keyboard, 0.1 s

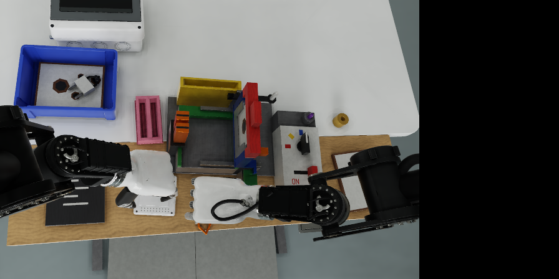R 121 702 71, 11 89 -44, -98 2 -20, 46, tips -114 108 152, -126 175 164, -106 114 121, -122 112 104, -143 110 95. L 1 702 90, 0 86 -51, 96 15 24, 49, tips 47 104 187, 50 186 197, 52 125 145, 71 129 131, 93 133 126. Camera 774, 16 94 30, 99 -17 0

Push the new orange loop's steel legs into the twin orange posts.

R> d4 r12 w1 i1 z7 L> d6 f1 s1 z5
